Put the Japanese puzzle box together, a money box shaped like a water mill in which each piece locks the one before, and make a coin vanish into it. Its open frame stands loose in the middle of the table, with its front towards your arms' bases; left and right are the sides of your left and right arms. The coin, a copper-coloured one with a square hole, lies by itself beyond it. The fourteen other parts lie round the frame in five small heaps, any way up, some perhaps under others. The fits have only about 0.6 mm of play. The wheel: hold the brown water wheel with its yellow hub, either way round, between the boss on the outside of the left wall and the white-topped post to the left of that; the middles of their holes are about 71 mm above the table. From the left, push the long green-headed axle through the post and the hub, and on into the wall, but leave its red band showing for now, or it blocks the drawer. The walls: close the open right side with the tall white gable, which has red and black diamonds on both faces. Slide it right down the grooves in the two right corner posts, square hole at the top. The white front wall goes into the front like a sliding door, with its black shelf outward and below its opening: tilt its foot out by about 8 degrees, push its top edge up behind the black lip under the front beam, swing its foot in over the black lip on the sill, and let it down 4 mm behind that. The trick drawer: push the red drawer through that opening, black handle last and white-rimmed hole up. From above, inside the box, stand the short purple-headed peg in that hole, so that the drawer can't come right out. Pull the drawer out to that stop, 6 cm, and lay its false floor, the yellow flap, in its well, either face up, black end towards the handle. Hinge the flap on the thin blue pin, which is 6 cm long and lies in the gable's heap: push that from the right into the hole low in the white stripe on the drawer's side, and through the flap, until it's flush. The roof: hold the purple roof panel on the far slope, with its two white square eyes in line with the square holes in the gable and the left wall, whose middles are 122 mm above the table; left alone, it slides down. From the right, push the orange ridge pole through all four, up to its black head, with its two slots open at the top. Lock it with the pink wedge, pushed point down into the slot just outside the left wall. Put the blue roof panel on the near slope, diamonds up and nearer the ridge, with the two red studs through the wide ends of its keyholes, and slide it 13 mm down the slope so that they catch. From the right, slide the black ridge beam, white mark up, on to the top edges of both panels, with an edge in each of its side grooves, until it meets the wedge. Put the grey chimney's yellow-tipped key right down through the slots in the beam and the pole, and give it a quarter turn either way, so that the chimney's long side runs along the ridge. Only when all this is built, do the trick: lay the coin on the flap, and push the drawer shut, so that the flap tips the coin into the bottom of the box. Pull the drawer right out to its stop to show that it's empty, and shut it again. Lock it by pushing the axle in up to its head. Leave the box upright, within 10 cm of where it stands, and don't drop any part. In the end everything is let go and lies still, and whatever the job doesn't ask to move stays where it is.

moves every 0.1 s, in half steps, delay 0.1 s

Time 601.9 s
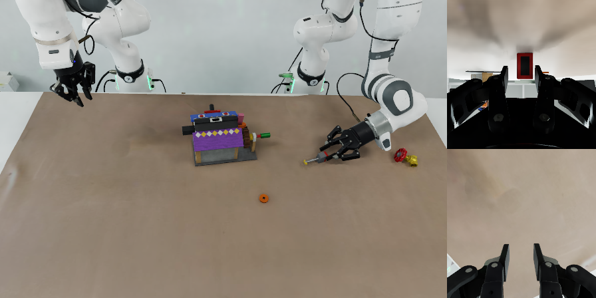C553 R399654408499600500450499414031e387575527 L591708402417549474530500405040e613583488

L502498494
hold
hold
L496502500
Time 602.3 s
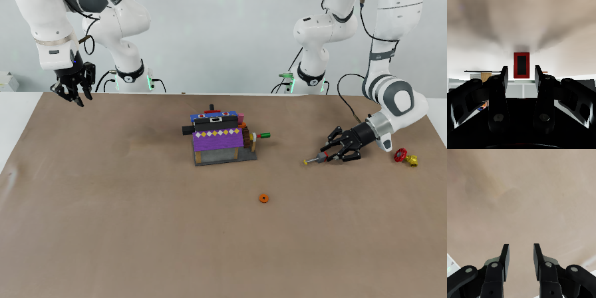C553 R399655408499600500450499414031e387575527 L591708401417549474530500405040e613583487

L492504498
L490506498
L488506496
L486508494
L486508492
L490508492
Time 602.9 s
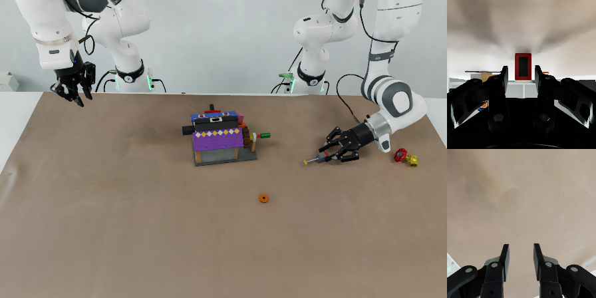C553 R399654408499600500450499414031e387575527 L590709401417549474530500405040e613584487

L494506494
L496504494
L496504494
L496504494
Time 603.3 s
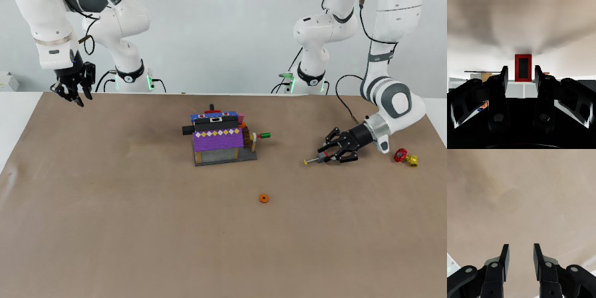C553 R399654408499600500450499414031e387575527 L589709401416548474530500405040e613584486

L498504496
L498504498
hold
hold
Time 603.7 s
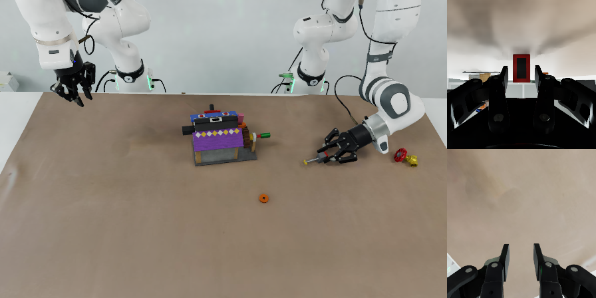C553 R399654408499600500450499414031e387575527 L589709400417549474530500405040e612584486

hold
hold
hold
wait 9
L500500502500498500460
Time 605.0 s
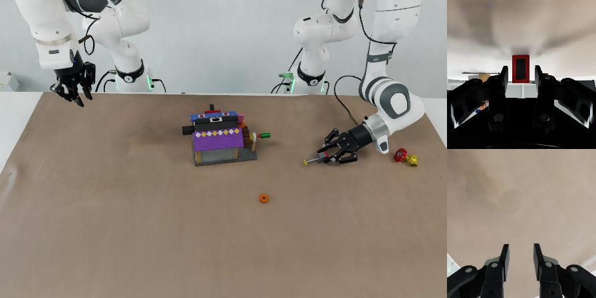C553 R400654408499600500450499414031e387575527 L589709400417549473530500405040e612584486

L500500502500500500460
L500498502500500500461
L500498502500500500477
L500498502500500500478
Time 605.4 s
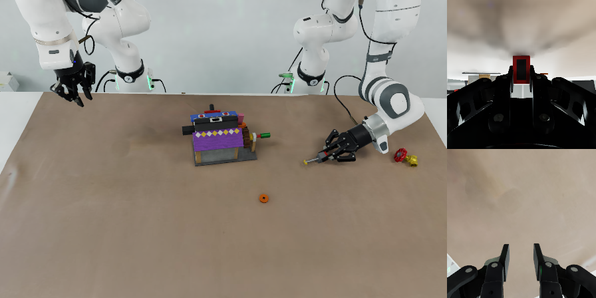C553 R400654408499600500450499414031e387575527 L589710401417549473531500405022e612583487

L500498502500500500478
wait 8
L500484502
L498470502
L496446502498504498490
L492424504496506496490
L484422508488516490490
L476428512480524484490
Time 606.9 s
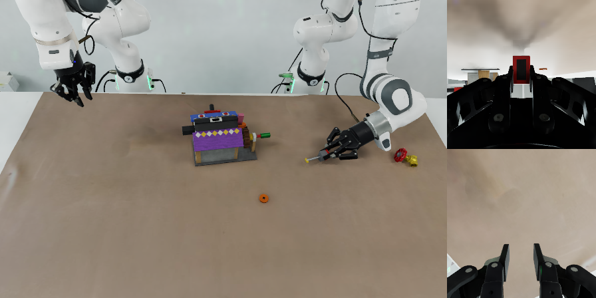C553 R400654408499600500450499414031e387575527 L589704400418549472530496405022e611582490

L470440514474532480490
L468452513468536478490
L468460511466538475490
L468466511466538473490
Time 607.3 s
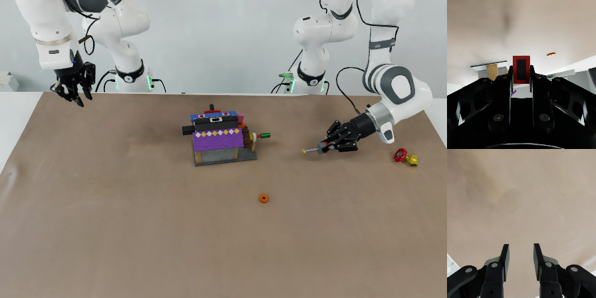C553 R400654408499600500450499414031e387575527 L584694401418553478513478403022e609579499

L468466511466538473490
L466464509466538475490
L466464509464540475490
L468464507464540475490
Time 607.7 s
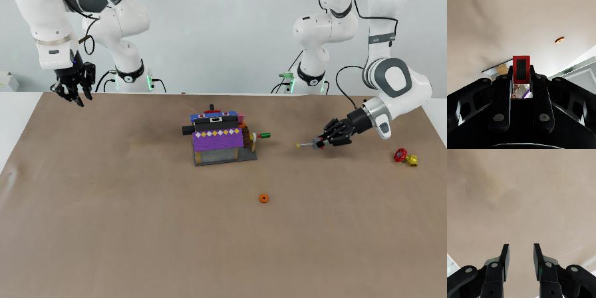C553 R400654408499600500450499414031e387575527 L579689402420558483492461408022e607577504

L468464507466542475490
L468462505466542475490
L466462501466542477490
L466460497466542477490
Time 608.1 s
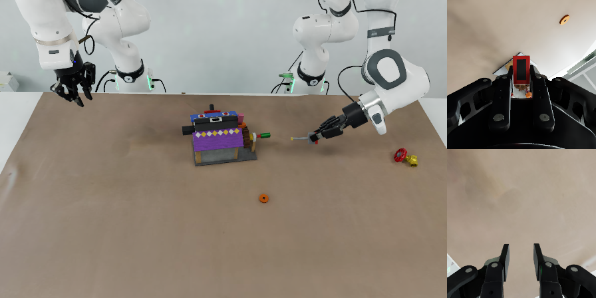C553 R400654408499600500450499414031e387575527 L573684404423562488470447421022e605576509

L466460497466544477490
L466460495466544479490
L466460495466544479490
L466462495468544480490
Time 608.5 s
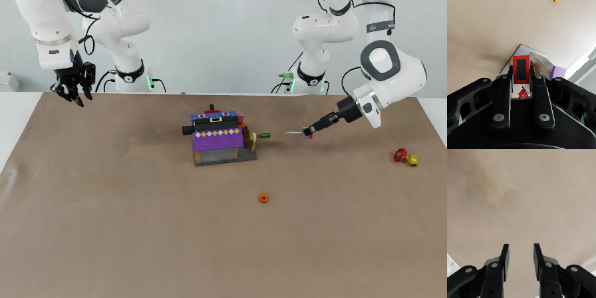C553 R400654408499600500450499414031e387575527 L567679405426567493450438439022e604576513

L464462495468546482490
L464462493468546482490
L462462495470548484490
L462460495470548484490
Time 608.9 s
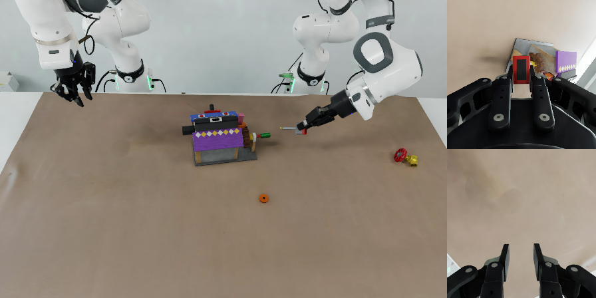C553 R400654408499600500450499414031e387575527 L562675405430571497435434463022e603576515

L462460497472550486490
L462460497472550486490
L462460499472550486490
L462462499472550486490
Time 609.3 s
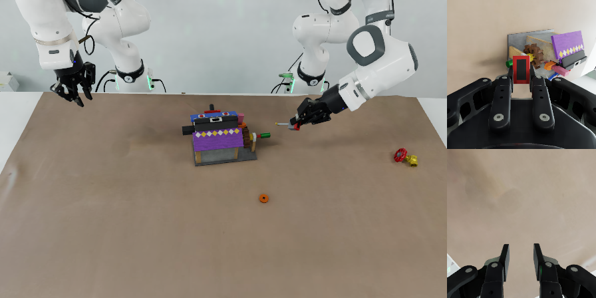C553 R400654408499600500450499414031e387575527 L555670406434575503425434490022e602576515

L462462499474550488490
L462462499474550488490
L462462497474552490490
L462464497474552490490
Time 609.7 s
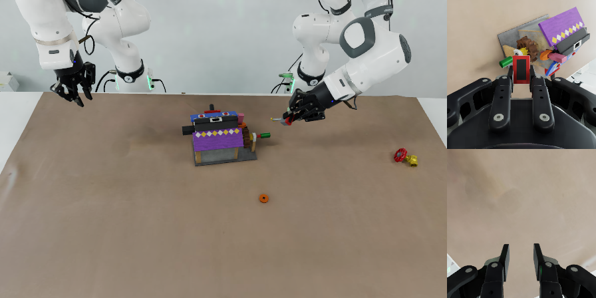C553 R400654408499600500450499414031e387575527 L549665407438578507424438518022e601576515

L462466495476552490490
L462468493478552490490
L474478490484538492490
L486488486492524492490
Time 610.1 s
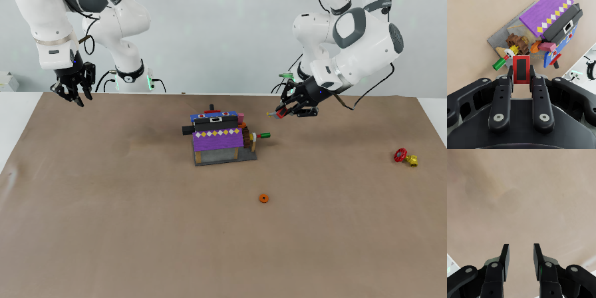C553 R400654408499600500450499414031e387575527 L543660409442581512430443543022e601576515

L496500484498512494490
L502504482500508494490
L502504482500506494490
L502504482502506494490
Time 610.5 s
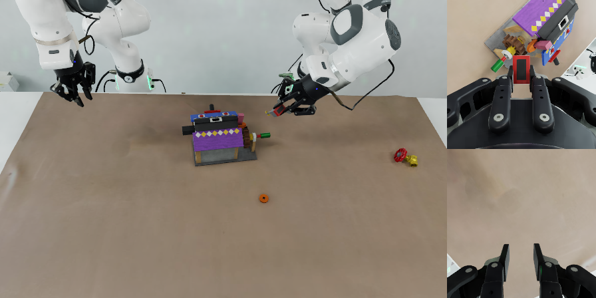C553 R400654408499600500450499414031e387575527 L543660408443581512431445546022e601576514

L500502484502504494490
L500500488
L500500492
hold
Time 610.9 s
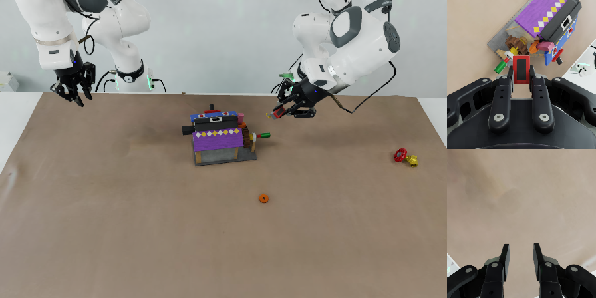C553 R400654408499600500450499414031e387575527 L542660406445582514431446548022e600576512

L504498502
L504498504
L502498506
L502498506
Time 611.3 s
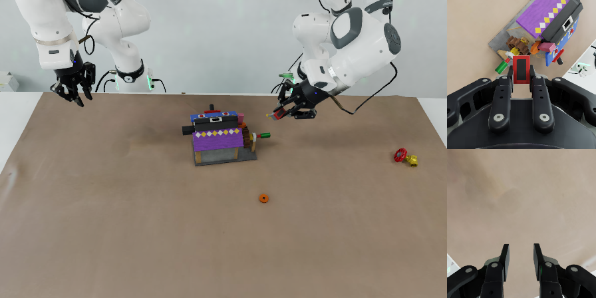C553 R400654408499600500450499414031e387575527 L543660406445583514430446547022e600576511

L500498506
L502498506
L502498506
L502498504
L502498504
L502498504
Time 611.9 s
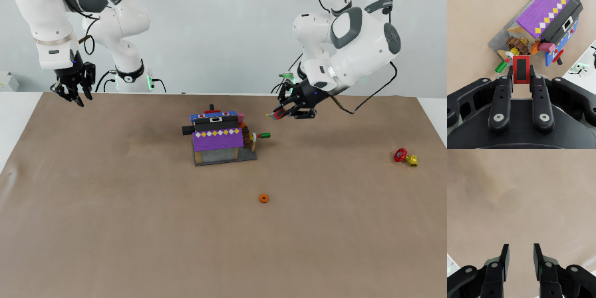C553 R400654408499600500450499414031e387575527 L542660406446583514430446547022e600576511

L502500504
L502502504
L502502504
L502504504
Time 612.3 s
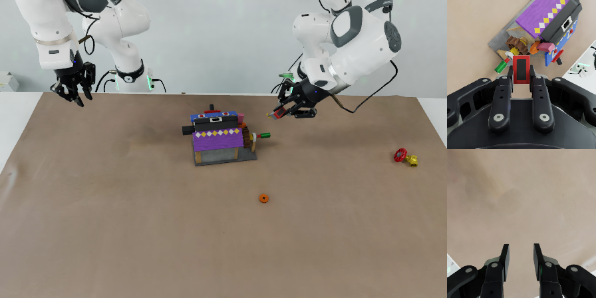C553 R400654408499600500450499414031e387575527 L543660406446583514430446547022e600576512

hold
L488494502492514500490
L474484502486530500490
L462478503480544500490
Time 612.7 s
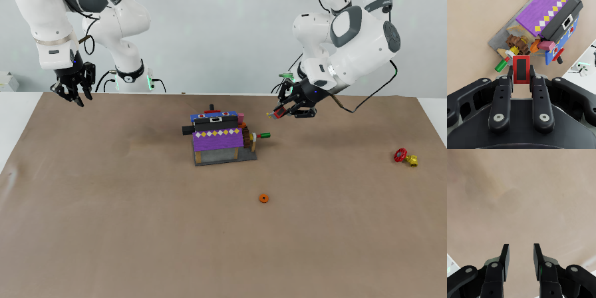C553 R400654408499600500450499414031e387575527 L542660407447583515432447551022e600576512

L452470501480552500490
L448470495480554502490
L446470491480556502490
L446476487480558502490
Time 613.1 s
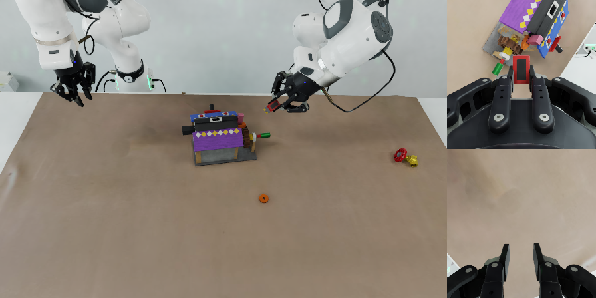C553 R400654408499600500450499414031e387575527 L537655410451586518446454571022e599576512

L444482483482558504490
L442486481484558504490
L442488479486558504490
L442488479486560504490
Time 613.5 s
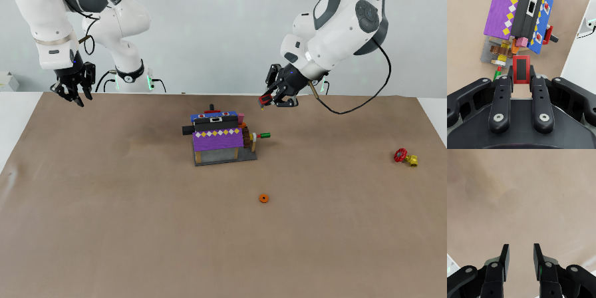C553 R400654408499600500450499414031e387575527 L531652411457587522468462587022e598577509

L442486479488560506490
L442488479488560506490
L442488479488560508490
L442490479490560508490
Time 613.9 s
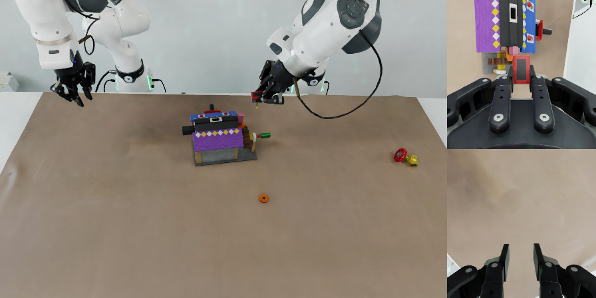C553 R400654408499600500450499414031e387575527 L525649412462589527494469595022e596578504

L442492481490560508490
L442492479490560508490
L442494479492560510490
L442494481492560510490
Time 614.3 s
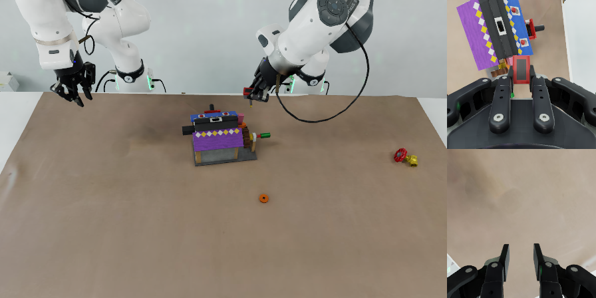C553 R400654408499600500450499414031e387575527 L519647413468589531521475594022e593579499

L442496481494560510490
L442498481494560512490
L442500481496560512490
L444502481496560512490
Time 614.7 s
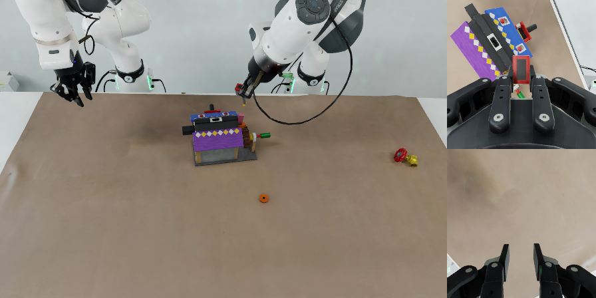C553 R400654408499600500450499414031e387575527 L514645413474590536548480585022e590582493

L444502481496560512490
L444504481498560514490
L442504481498560514490
L444508481500560516490
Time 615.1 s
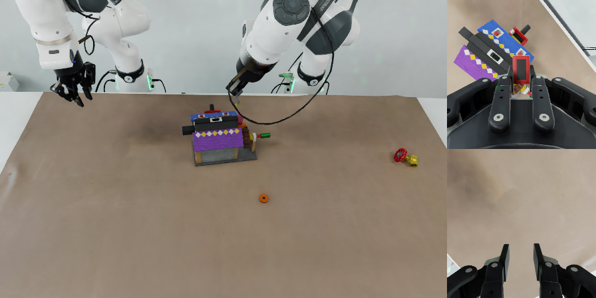C553 R400654408499600500450499414031e387575527 L508644414480590540571485569022e587585486

L444510481500560516490
L444512481502558516490
L444512483502558516490
L446514483504558518490
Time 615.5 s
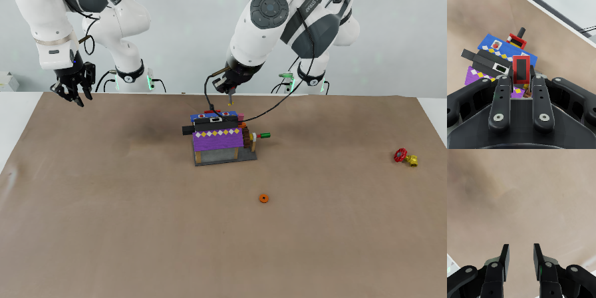C553 R400654408499600500450499414031e387575527 L504644414486589544588490547022e583590479

L446516483504560518490
L450528483504554518490
L452538483504546516490
L460538483504534514490
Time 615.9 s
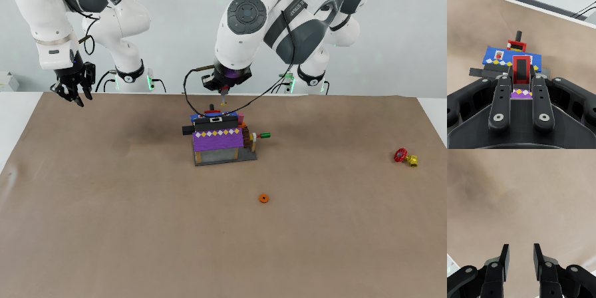C553 R400654408499600500450499414031e387575527 L499645414492588547597496523022e578596473

L468538486504522510490
L476534488504514506490
L480534490504510504490
L482534492502510504490
